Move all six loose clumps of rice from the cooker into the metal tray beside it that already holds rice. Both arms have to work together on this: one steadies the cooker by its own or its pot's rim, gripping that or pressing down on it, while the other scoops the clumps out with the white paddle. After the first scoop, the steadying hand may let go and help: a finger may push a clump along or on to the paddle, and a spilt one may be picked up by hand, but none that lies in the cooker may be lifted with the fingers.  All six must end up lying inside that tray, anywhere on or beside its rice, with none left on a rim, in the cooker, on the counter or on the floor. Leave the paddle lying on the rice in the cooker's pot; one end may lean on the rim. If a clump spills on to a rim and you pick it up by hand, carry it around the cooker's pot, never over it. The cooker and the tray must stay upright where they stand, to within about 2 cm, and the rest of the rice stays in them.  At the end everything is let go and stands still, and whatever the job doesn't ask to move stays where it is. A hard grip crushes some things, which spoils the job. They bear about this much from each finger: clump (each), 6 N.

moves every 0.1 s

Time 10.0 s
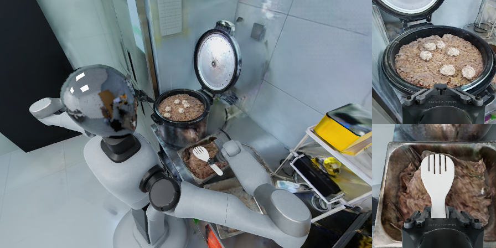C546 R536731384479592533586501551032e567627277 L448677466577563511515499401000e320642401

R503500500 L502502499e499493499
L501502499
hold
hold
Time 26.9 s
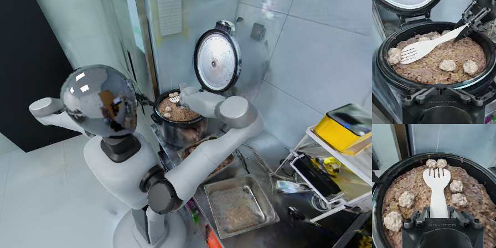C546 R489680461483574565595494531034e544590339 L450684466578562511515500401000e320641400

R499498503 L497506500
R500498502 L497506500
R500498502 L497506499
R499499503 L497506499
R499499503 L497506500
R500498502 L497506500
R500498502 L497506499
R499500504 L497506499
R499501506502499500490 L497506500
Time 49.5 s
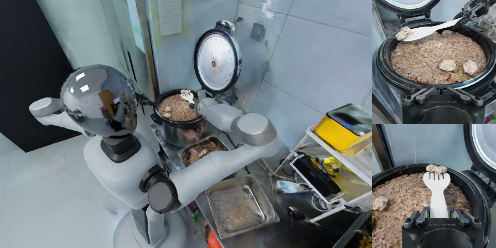C546 R507677462481561577597501523034e555597327 L450684466578562511515500401000e320641400

R464473476490509498490 L497506499
R466477480489509497490 L497506499
R475485488492506497490 L497506500
R483488494496503497490 L497506500
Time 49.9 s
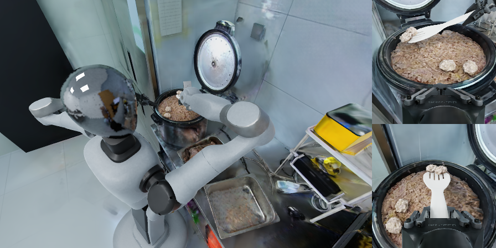C546 R496669455491571570599501511034e547586328 L450684466578562511515500401000e320641400

R494497497497502499490 L497506499
R497497500 L497506499
L497506500
L497506500
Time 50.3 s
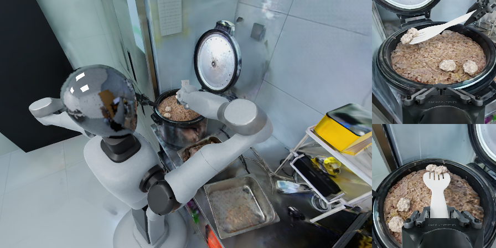C546 R494669454492572569599500511034e545584329 L450684466578562511515500401000e320641400

L497506499
L497506499
L497506500
L497506500
R497501499502498500490 L497506499
R493501498503495500490 L497506499
R493512498502495498490 L497506500
R496521501502497497490 L497506500
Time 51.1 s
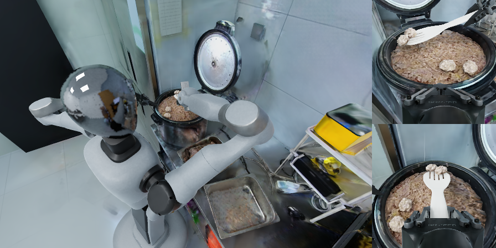C546 R493669455490570571599499515034e546585329 L450684466578562511515500401000e320641400

R496524501501498497490 L497506499
R498522500500498498490 L497506499
R499513501500498498490e506513508 L497506500
R499508502500499498490e506512506 L497506500
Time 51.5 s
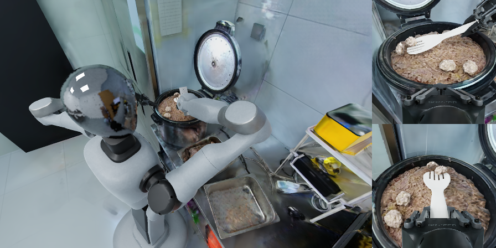C546 R492677456491570571598494518034e547589333 L450684466578562511515500401000e320641400

R497503506 L497506499
R497501510 L497506499
R498501508 L497506500
R498501505e504509505 L497506500
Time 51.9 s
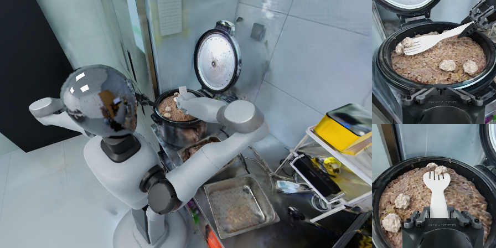C546 R492678458491569572598493518034e547591335 L450684466578562511515500401000e320641400

R499501502e504508503 L497506499
L497506499
L497506500
L497506500
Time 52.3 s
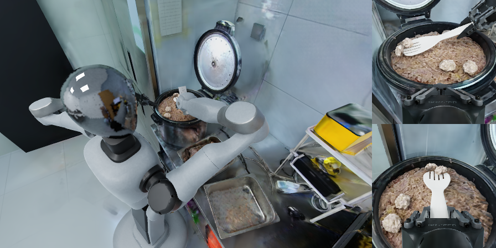C546 R492678459491569572598494518034e548592336 L450684466578562511515500401000e320641400

L497506499
L497506499
L497506500
L497506500
R499501502 L497506499
R499502503 L497506499
R498503504 L497506500
R498503504 L497506500
R499503503 L497506499
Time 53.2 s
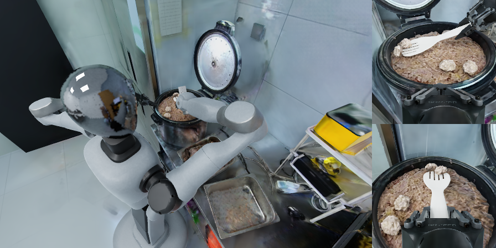C546 R491679460491569572598494518034e548593337 L450684466578562511515500401000e320641400

R500502504e503508504 L497506499
R499502505e503509505 L497506500
R499501505 L497506500
R499501504 L497506499
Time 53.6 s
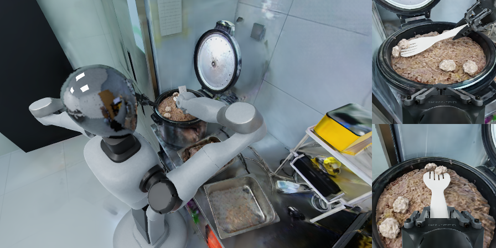C546 R491679462491569572598494518034e548595339 L450684466578562511515500401000e320641400

R499501504 L497506499
R498501504 L497506500
R498501505 L497506500
R498501504 L497506499
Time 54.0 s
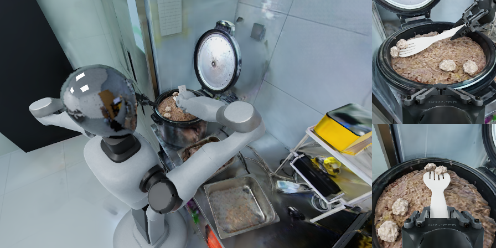C546 R491679464491569572598494518034e548596340 L450684466578562511515500401000e320641400

R499501504e502507504 L497506499
R499501504e502508505 L497506500
R498502504 L497506500
R499501504 L497506499
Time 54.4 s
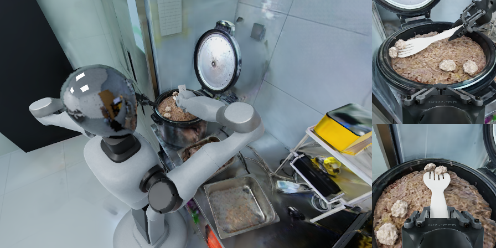C546 R491680465491569572598494518034e549598341 L450684466578562511515500401000e320641400

R498500503498503507490 L497506499
R497499503496506515490 L497506500
R500500503499501503490 L497506500
R500500500500500500490 L497506499
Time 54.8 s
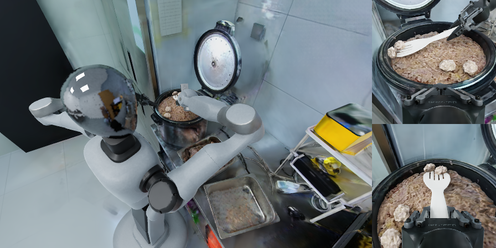C546 R490680466487570570599503515034e550600341 L450684466578562511515500401000e320641400

R500500500500500500490 L497506499
L497506500
L497506500
L497506499
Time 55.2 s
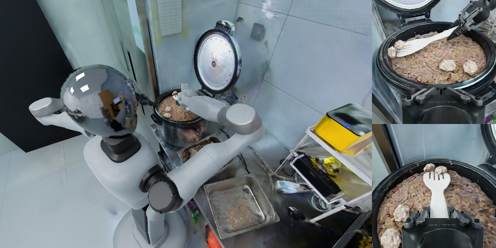C546 R490680466487570570599503515034e550600341 L450684466578562511515500401000e320641400

L497506499
R500503501502499499490 L497506500
R500505502504499497490 L497506500
R499508503505499496490 L497506499
R499509504505498496490 L497506499
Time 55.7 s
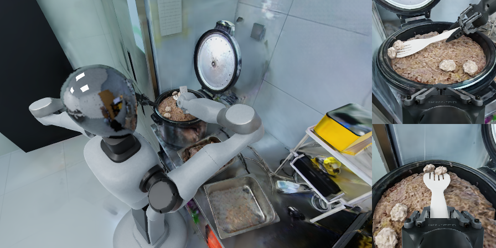C546 R490681467489566574599497517034e550601342 L450684466578562511515500401000e320641400

R499509503505498497490e506516504 L497506500
R499508502504499498490e507517503 L497506500
R498505499 L497506499
R498502498501500500490 L497506499
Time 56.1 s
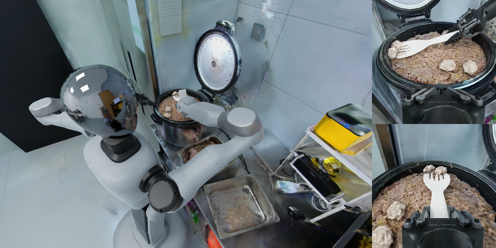C546 R491684468490563577598494518034e552605343 L450684466578562511515500401000e320641400

R499499496504500503490 L497506500
R499497494507501506490e517522487 L497506500
R500496490509501507490e520525483 L497506499
R498495488510501507490 L497506499
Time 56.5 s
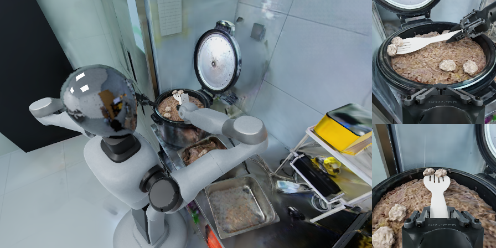C546 R491681466487553584599499516034e558612337 L450684466578562511515500401000e320641400

R501494482510500505490 L497506500
R504496477510499503490 L497506500
R515498463507497502490 L498500499499501501500
R523501451503495501490 L499493499500502502500
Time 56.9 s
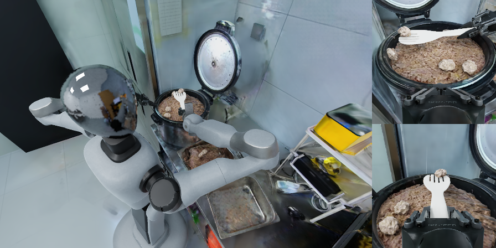C546 R493679458483541589598500519034e563616327 L450684466577562510514499401000e320641400

R531500444501495501490 L505492495502510508500
R532498442501494501490 L512493492503518512500
R535499441501494501490e505513412 L516495492504522514500
R536499442501495501490e497517411 L515497493504522515500
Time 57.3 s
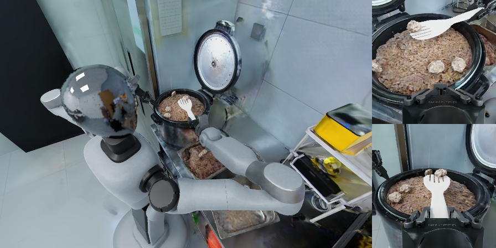C546 R507678432473539588596500530034e568620290 L454682461565576494486504401000e328639418

R538500445500496501490 L516497492504523515500
R540499448500495501490 L516498492504523515500
R546500453501495500490 L516497492503522515500
R553501457501496500490 L517497491503522516500
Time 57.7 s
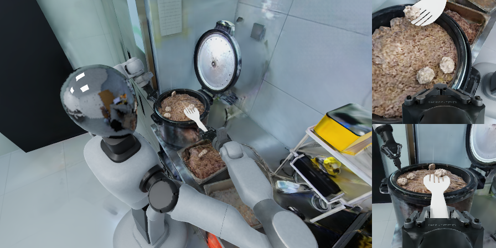C546 R522679411463539585592500540034e561627261 L460682456543588480454503411000e345638440

R556502459500496501490 L516500493503517513500
R558502460500496500490 L509506496505517514500e536447522
R559503461501496500490 L503514499504513512500e526455514
R558503462501496500490 L498520504504506508500e513470505
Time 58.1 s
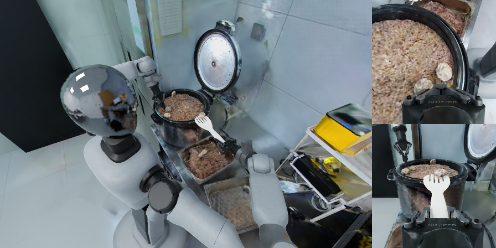C546 R540680396456538581588501547034e554633248 L464685453529593476439499421000e356629447

R554510465499497500490 L497519505502500503500
R549514468499497499490 L498516500
R538526472498498498490 L501509502
R531537476496500498490 L502506503
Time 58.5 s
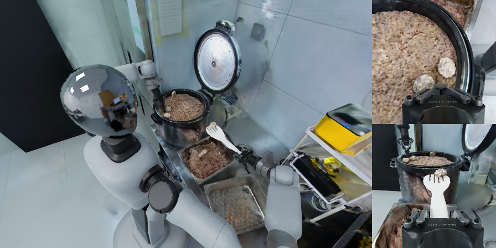C546 R558686382452540578585499553034e553634247 L464691454527594478439499421000e356627447

R522544479495500499490 L507502510e509485503
R520546481495500498490 L510501514e513480504
R518547481495500498490 L513500522
R518546481495500498490 L515501525
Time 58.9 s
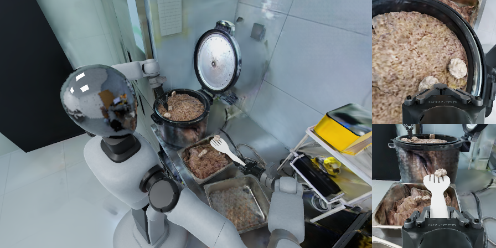C546 R567706373453547575585500553034e556634250 L469691460527594478438499421000e362620449

R515540483495500498490 L517501526
R512534486496500498490 L517500526e525479507
R508522492 L518500527e527478506
R505515495498500500490 L517500531
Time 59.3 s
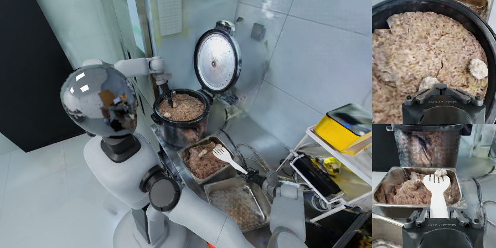C546 R572718368454552572584500554034e558634253 L477691469527594477438499422000e372613452

R503506498 L514501524
Re499505498 L511502519
Re498505497 L508501514
L505500510e512488500
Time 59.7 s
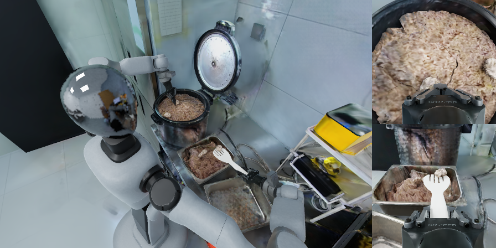C546 R572719368454552572584501554034e558635253 L481691475527593477438499421000e379611454

L501488504e506483496
L496475501
L497471499
L497476499
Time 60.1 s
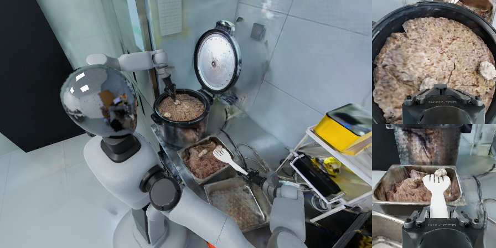C546 R572719368454552572584501554034e558635253 L480683475527594477439499421000e379606452

L498487500
L500494501e502491497
Le503492497
L499499502
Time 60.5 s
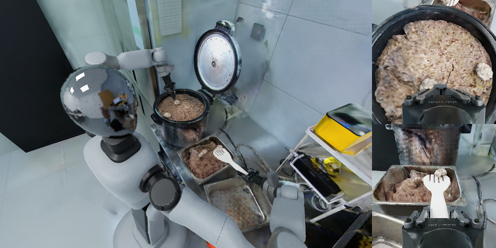C546 R572719368454552572584501554034e558635253 L480681475527594478439499421000e379604451

hold
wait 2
R500501502498499498490 L497499490500494501500
R501503504496498496490 L494499479500487502500
R503504511491495493490 L490500463501481503500
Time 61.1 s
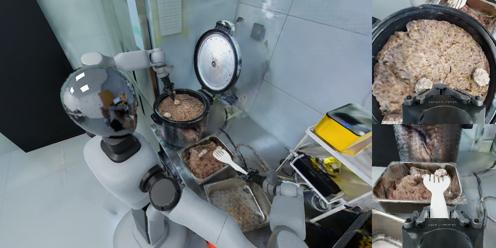C546 R572721368454558568583501555034e559634255 L478680471528594483452499412000e375601447

R504507515487492490490 L488501454501477504500e483448462
R505500519487491488490 L487500448501477505500e506403434
R505495518487492488490 L477502455503471508500e520393415
R503487518487491488490 L472504455503468508500e525409408
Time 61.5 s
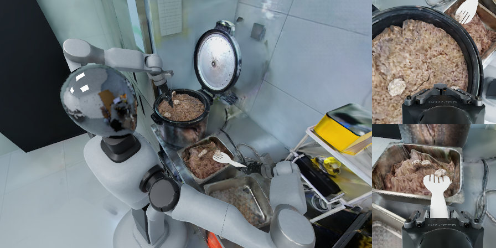C546 R574722374458577549577501564034e564628266 L477679453529595492481497402000e376576428

R501482519487490488490 L471505453502467508500e529427406
R503478515489491487490 L476510463502476507500e527453429
R505477509490492487490 L482515475502485505500e523474454
R505477504491494489490 L490520487500494503500
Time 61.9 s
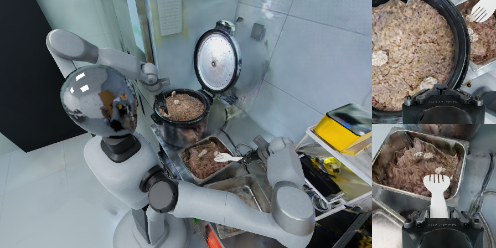C546 R576714378468590531569500572034e565619276 L471682441523597502511500401000e386558403

R505478502491495491490 L495522496
R505476498495497494490 L497520499e525494494
R505474498498499497490 L498516498e527492488
R505476496 L496510502
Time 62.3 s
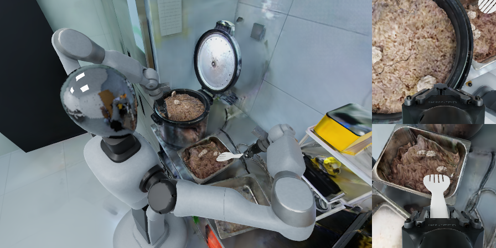C546 R577705378473593524566501575034e565613279 L471688440523597502511500401000e393556401

R505479498 L496507504
R504475499503501502490 L498503511e510499500
R502471500506502505490 L498501517e511500502
R498467499510504508490 L496501526
